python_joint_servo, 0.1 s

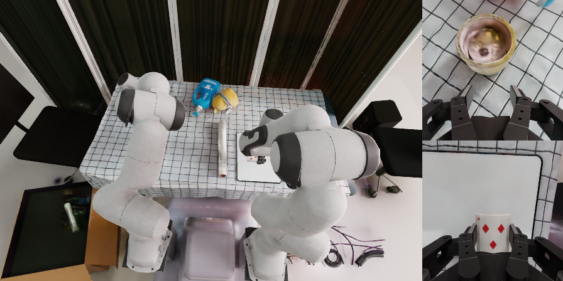R joints -35 -2 41 -158 2 155 46, 384 -214 93, -2 -1 -100, -100 -6 2, 43. L joints -18 45 35 -103 -69 131 69, 664 341 48, 24 -34 -91, -82 -57 0, 52. Camera -200 -8 1108, 54 3 -84, 9 -100 2
right.servo_j([-0.606, -0.039, 0.715, -2.758, 0.035, 2.706, 0.796])
right.gripper.move(0.043)
left.servo_j([-0.310, 0.783, 0.606, -1.792, -1.201, 2.279, 1.208])
left.gripper.move(0.052)

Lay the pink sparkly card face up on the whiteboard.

right.servo_j([-0.655, 0.132, 0.592, -2.737, -0.288, 2.838, 0.946])
right.gripper.move(0.033)
left.servo_j([-0.294, 0.836, 0.577, -1.752, -1.232, 2.299, 1.196])
